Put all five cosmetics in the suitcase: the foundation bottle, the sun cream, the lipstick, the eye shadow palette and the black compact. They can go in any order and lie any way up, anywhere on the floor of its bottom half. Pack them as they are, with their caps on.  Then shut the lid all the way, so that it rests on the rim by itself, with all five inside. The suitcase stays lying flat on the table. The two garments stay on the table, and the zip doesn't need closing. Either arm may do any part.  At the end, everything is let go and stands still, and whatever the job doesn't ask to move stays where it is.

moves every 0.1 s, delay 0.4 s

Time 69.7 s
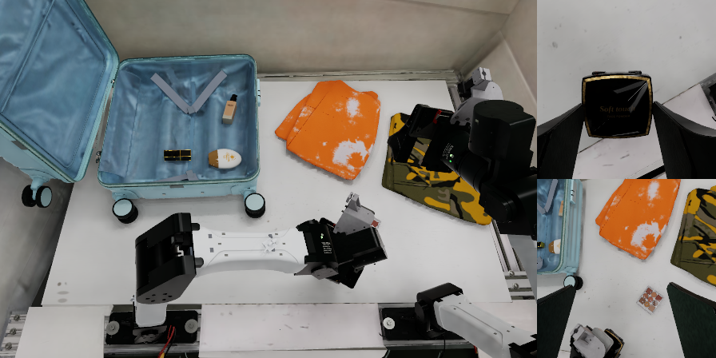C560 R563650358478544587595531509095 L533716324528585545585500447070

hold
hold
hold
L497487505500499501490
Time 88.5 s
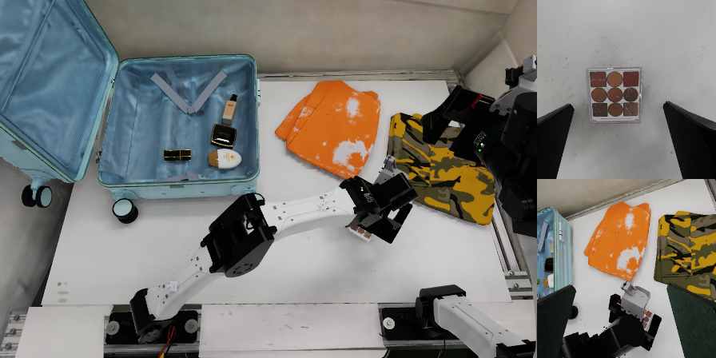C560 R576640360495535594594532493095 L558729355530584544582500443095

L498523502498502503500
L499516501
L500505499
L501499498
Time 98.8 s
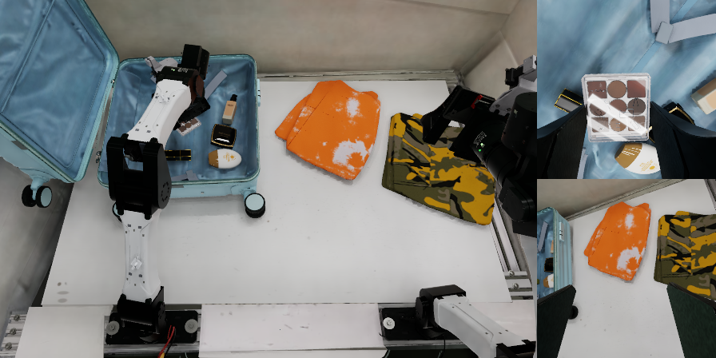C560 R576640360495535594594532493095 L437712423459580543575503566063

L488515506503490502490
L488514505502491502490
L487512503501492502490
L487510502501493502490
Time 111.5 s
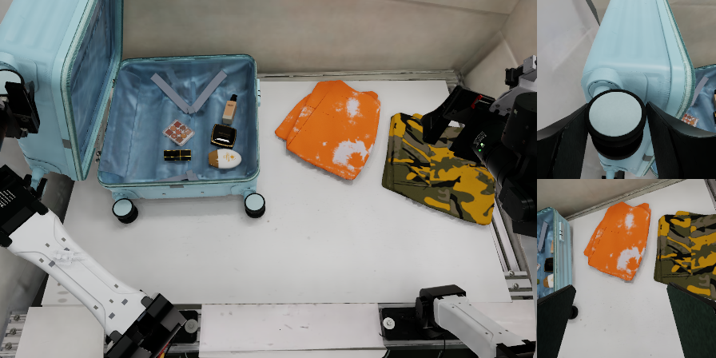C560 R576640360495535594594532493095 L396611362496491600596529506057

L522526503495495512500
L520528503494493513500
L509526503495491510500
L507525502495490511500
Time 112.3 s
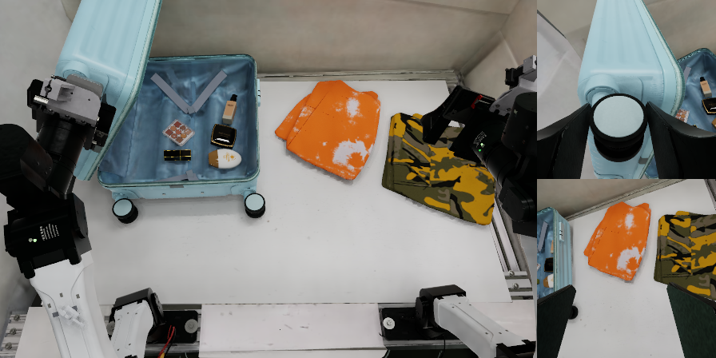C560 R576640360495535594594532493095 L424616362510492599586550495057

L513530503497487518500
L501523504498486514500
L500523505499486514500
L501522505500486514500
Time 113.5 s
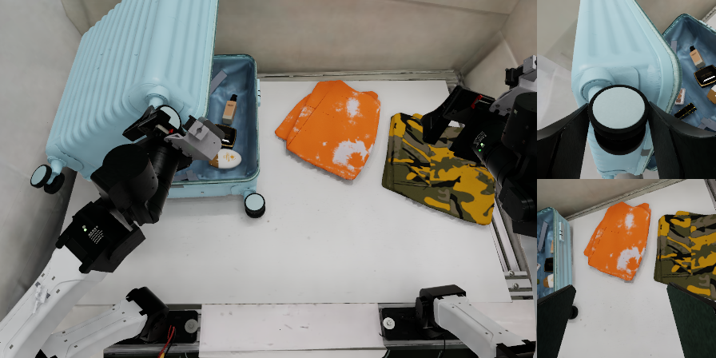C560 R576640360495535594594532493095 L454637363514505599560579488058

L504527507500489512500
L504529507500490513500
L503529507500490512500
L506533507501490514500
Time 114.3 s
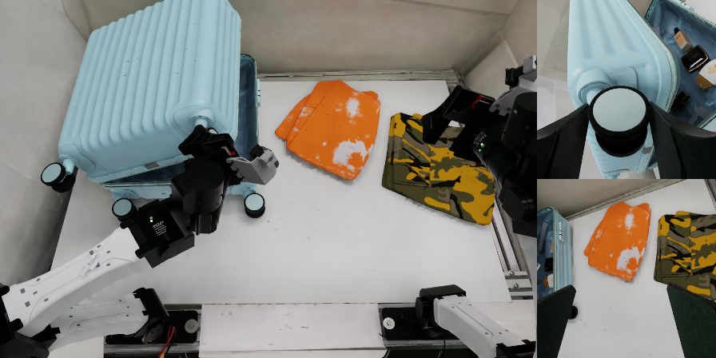C560 R576640360495535594594532493095 L469654365513514598539591482060

L501535507500491514500
L502538507500491514500
L500538507500491514500
L499538507499492514500
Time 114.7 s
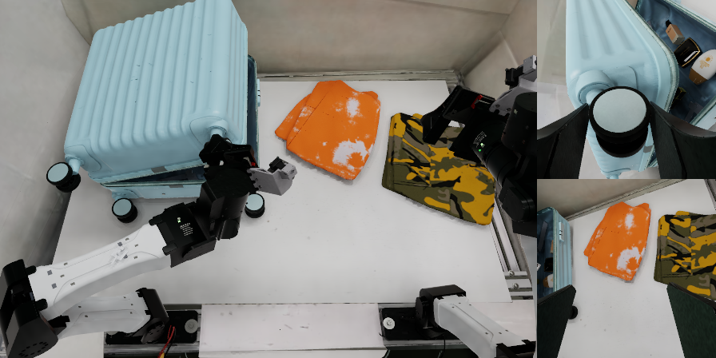C560 R576640360495535594594532493095 L475663366510518598528594480060

L496533507500492513500
L493528506501492511500
L490519505502493508500
L488516505501493507500
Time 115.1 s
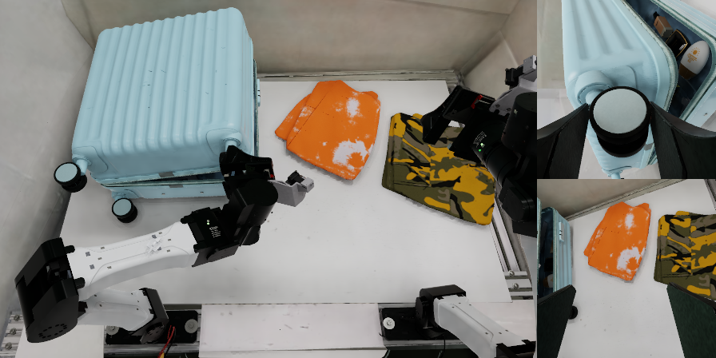C560 R576640360495535594594532493095 L481677367505522597513597477061

L487514505501493506500
L487515505501493507500
L487513505501493506500
L486511505502493506500
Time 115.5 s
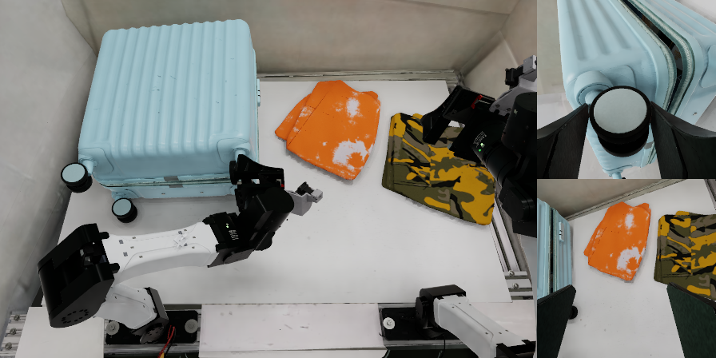C560 R576640360495535594594532493095 L484686368502525597503597475061

L485509505502493505500
L485509505503493505500
L485509505503493505500
L485511505503494505500
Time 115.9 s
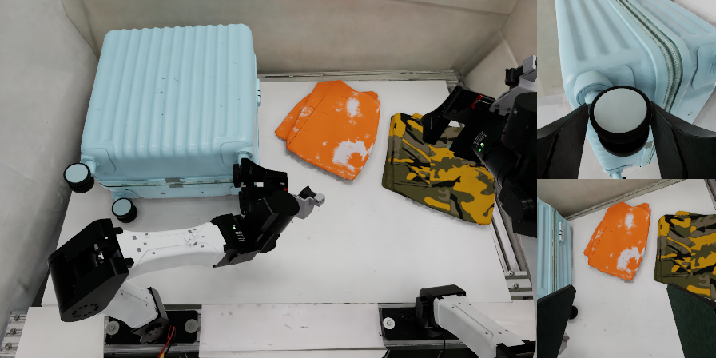C560 R576640360495535594594532493095 L485690368500526597499597474062

L485512504502494505500
L485512503501494504500
L485512503500494504500
L485512503500495503500
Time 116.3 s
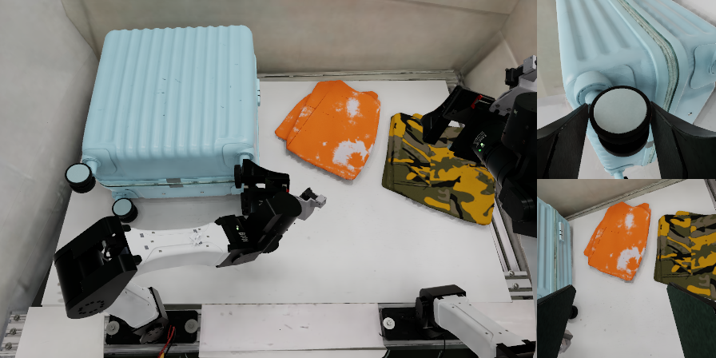C560 R576640360495535594594532493095 L486691369499525597497597475061

L485512503500495503500
L485512502500495503500
L485511502500495503500
L485511502499495503500
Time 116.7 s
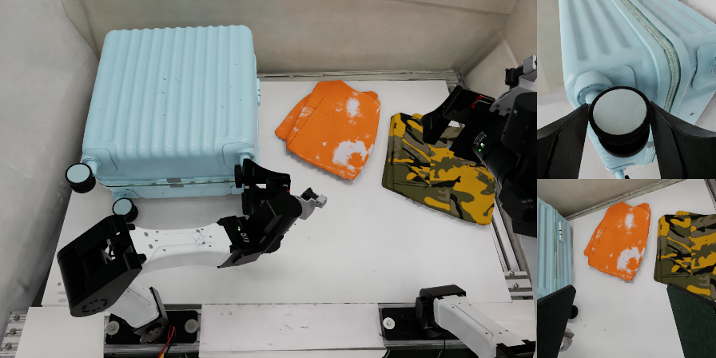C560 R576640360495535594594532493095 L486691369498523597496597477061

L485511502499495503500
L485512502499495503500
L492506501499495503514
L500500500499495503512
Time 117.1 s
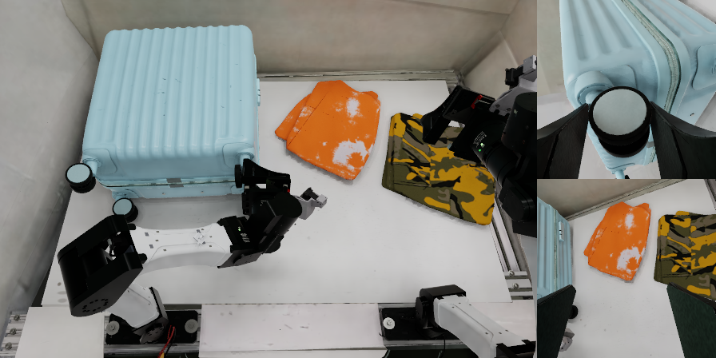C560 R576640360495535594594532493095 L486691369498523597496597477061

L500497487499495503520
L501489476501496501510
L497489474501496500508
L494486473502496500500
L490482478503494498500
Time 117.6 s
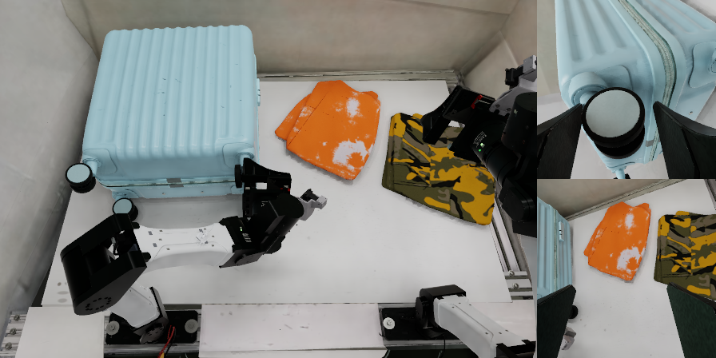C560 R576640360495535594594532493095 L486692369496524597494597475074

L491480479503495497500
L491481481503495497500
L491483485503495498500
L490484487503495498500
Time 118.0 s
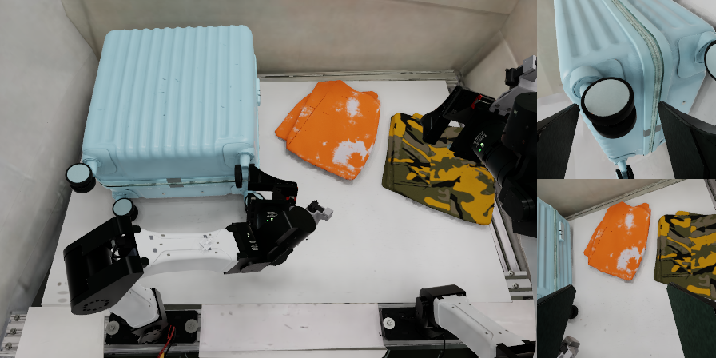C560 R576640360495535594594532493095 L488693363496526596491596474083

L491485489503495499500
L491485489503496499500
L492484489504496498500
L492485490504496498500
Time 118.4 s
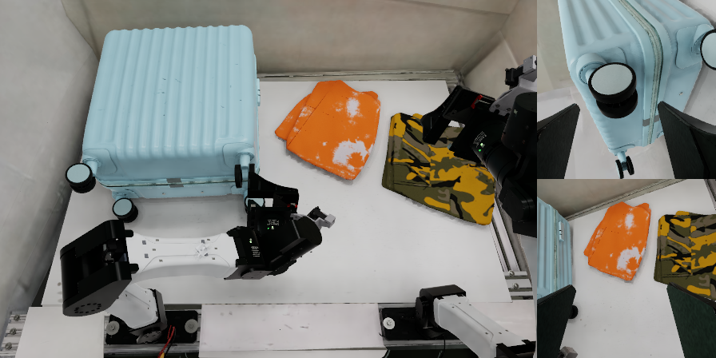C560 R576640360495535594594532493095 L489690357496526596492596473083

L492485493504496498500
L492486496504496498500
L492487498504496498500
L493487499504497499500
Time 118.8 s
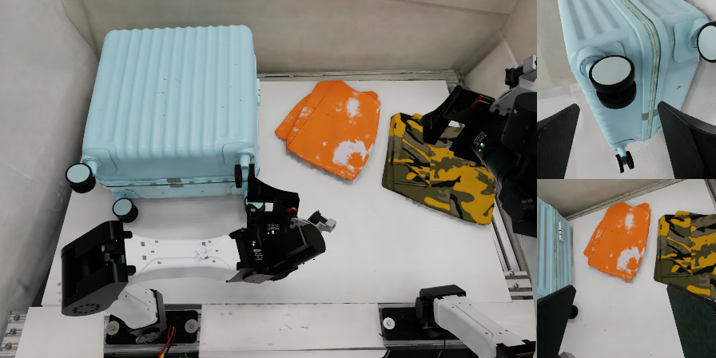C560 R576640360495535594594532493095 L488689354495527596492596473083

L494487499504497498500
L494486499504497498500
L495487499504497498500
L496490499503498498500
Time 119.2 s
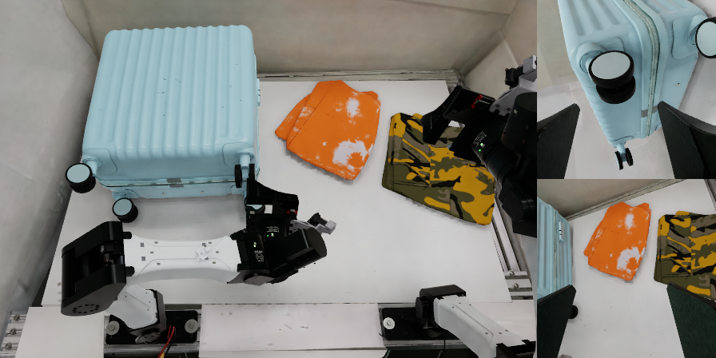C560 R576640360495535594594532493095 L488689353494527596492596473083

L498495499
hold
hold
L501502500
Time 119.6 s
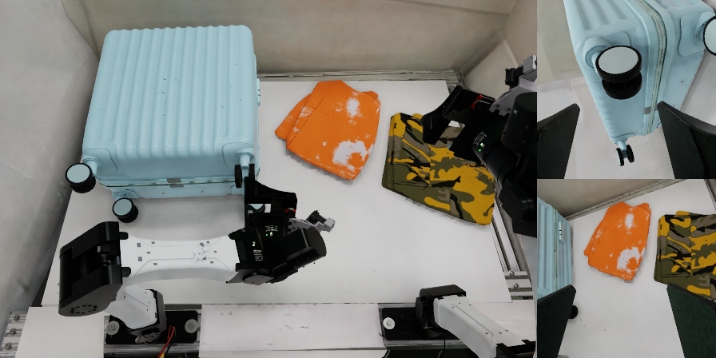C560 R576640360495535594594532493095 L487686353493525597494597475083

L501502501
L501502501
L501502501
L501502501
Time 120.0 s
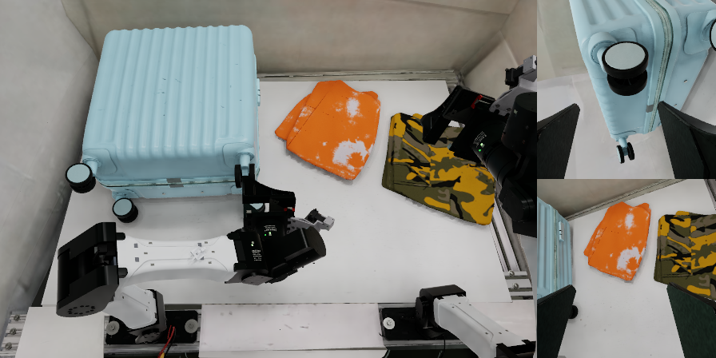C560 R576640360495535594594532493095 L486685352492523597495597476083

L501502501
L501502501
L501502501
L501502500
L500502500
L500502500
L500502500
L500502500
L500502500
L500502500
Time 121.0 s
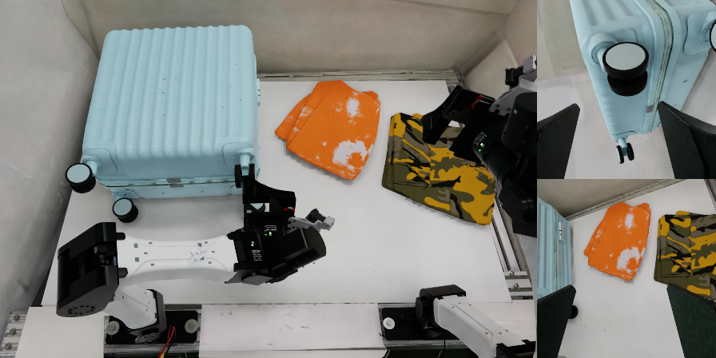C560 R576640360495535594594532493095 L486685352492523597495597476083

L500502500
L500502500
L500502500
hold
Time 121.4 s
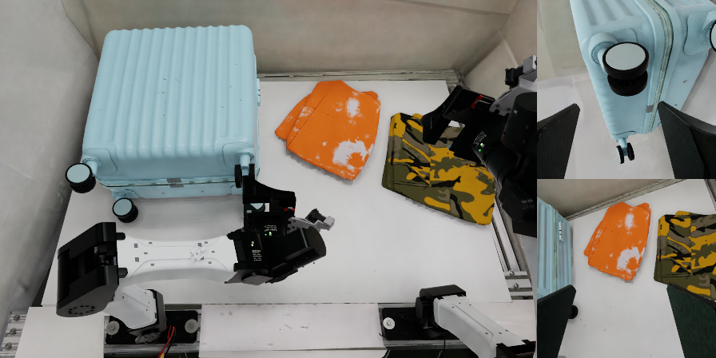C560 R576640360495535594594532493095 L486685352492523597495597476083

L500502500
hold
hold
hold
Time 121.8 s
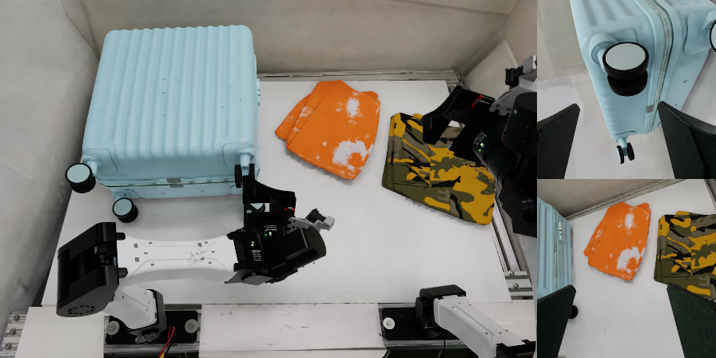C560 R576640360495535594594532493095 L486685352492523597495597476083

hold
hold
hold
hold
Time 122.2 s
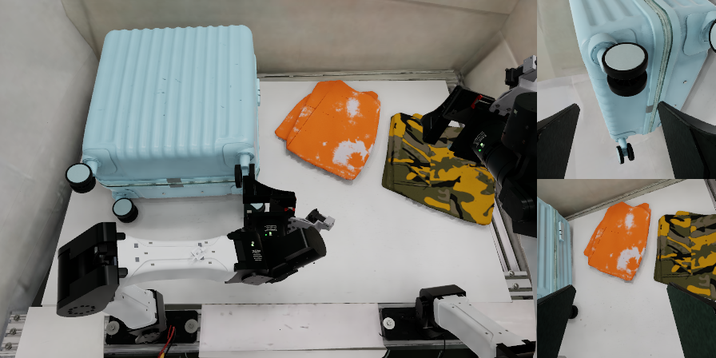C560 R576640360495535594594532493095 L487685352492523597495597476083

done
